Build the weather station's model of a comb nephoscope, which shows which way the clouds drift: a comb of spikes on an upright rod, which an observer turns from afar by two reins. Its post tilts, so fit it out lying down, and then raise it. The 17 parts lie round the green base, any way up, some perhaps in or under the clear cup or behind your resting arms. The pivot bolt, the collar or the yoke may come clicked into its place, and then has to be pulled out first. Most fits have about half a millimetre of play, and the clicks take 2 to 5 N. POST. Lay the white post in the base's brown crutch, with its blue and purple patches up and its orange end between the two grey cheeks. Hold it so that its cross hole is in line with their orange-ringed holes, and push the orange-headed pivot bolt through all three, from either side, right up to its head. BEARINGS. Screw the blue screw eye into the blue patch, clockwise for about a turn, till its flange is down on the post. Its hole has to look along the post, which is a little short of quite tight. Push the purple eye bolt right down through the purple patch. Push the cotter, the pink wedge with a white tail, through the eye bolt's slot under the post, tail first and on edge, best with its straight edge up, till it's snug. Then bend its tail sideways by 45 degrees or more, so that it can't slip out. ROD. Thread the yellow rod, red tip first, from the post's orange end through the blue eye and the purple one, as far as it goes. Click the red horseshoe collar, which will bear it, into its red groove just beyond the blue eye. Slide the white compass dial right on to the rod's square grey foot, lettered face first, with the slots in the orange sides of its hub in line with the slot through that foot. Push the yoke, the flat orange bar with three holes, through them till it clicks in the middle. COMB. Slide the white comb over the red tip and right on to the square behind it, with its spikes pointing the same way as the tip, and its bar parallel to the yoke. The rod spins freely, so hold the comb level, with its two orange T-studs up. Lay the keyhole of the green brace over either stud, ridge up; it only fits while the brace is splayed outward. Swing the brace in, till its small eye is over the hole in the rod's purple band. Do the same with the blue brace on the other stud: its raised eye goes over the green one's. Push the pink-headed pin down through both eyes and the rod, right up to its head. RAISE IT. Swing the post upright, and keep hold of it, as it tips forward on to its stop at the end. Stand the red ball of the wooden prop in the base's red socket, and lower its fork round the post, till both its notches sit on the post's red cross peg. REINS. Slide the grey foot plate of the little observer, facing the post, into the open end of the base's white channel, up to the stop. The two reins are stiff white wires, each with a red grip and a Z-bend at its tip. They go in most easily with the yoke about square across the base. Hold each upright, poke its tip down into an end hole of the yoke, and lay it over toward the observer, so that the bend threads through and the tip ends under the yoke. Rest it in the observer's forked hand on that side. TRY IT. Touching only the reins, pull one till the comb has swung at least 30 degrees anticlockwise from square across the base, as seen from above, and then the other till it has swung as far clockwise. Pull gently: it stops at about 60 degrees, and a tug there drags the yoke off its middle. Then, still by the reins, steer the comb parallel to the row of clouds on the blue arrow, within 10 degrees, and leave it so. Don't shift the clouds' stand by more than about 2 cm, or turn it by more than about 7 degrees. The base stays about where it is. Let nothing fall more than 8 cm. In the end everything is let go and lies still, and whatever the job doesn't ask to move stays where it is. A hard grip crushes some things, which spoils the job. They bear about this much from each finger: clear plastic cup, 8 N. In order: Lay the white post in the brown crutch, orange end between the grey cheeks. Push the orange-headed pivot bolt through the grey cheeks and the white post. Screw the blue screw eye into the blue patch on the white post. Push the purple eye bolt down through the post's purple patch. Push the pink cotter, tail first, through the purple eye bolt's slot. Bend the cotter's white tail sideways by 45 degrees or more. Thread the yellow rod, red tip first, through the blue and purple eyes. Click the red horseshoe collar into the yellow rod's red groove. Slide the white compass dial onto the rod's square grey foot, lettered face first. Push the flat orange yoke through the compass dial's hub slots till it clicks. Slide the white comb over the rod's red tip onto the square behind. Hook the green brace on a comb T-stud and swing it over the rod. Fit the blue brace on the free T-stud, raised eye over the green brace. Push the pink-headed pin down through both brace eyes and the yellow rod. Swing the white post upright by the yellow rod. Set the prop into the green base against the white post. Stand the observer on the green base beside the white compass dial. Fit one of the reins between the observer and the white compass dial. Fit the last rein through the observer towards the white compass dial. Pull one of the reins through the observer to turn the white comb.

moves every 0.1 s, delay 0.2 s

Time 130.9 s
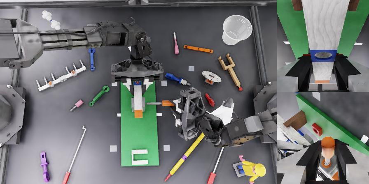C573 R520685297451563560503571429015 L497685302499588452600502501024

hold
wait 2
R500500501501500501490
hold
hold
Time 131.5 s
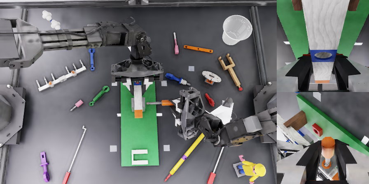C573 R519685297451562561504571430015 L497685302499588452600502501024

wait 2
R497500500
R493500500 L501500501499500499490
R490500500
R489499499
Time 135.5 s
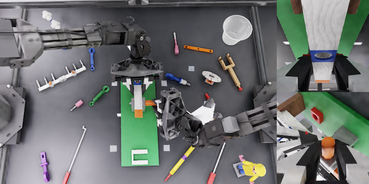C573 R506685297451562561503572430015 L497686303500587450600501501024

R496498498
R499499500
R499500500500499501490
hold
hold
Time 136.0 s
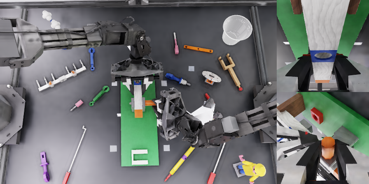C573 R506685297451562561503572430015 L497686303500587450600501501024

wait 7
R499499500500500501514
hold
R499499500500500501496
R500499500500501501489
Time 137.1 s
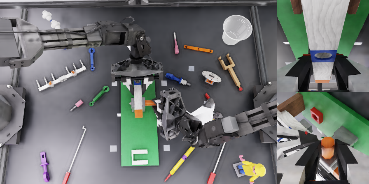C573 R506685297451562561504572430021 L497686303500587450600501501024

R500499500500501501494
hold
hold
hold
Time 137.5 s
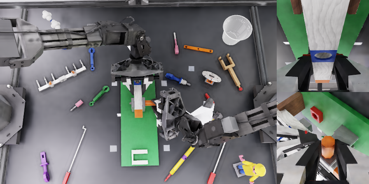C573 R506685297450562561503572430016 L497686303500587450600501501024

R501500500500500500508
R501500500500500500508
R500500500500500500505
hold
hold
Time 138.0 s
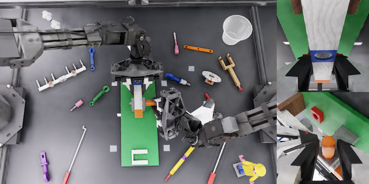C573 R506685297451561561502572430023 L497686303500587450600501501024

hold
R504496496
R507492491
R512486484500499499500
R514481480
R511486486
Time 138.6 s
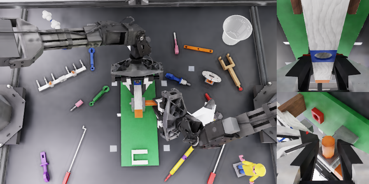C573 R507684296452562562502572430023 L497686303500587450600501501024

R506493492
R503497498
R503497498
R502497498
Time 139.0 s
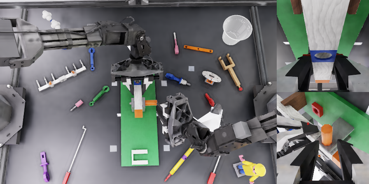C573 R510681292451562562502572430023 L497686303500587450600501501024

R502498498
R502498499
R501499498
hold
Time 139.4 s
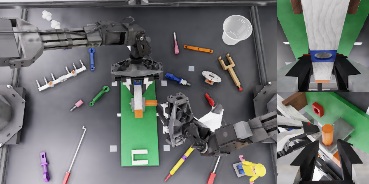C573 R510680292451562562503572430023 L497686303500587450600501501024

hold
hold
hold
L501499501501500500514
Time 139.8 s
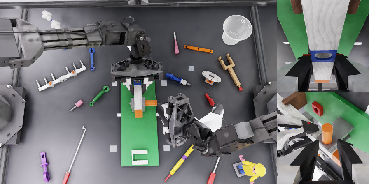C573 R510680291451562561503572430023 L497686303500587450600501501024

L501499500
L500500500500500500496
L501499499500501499490
L501499500500501499495
hold
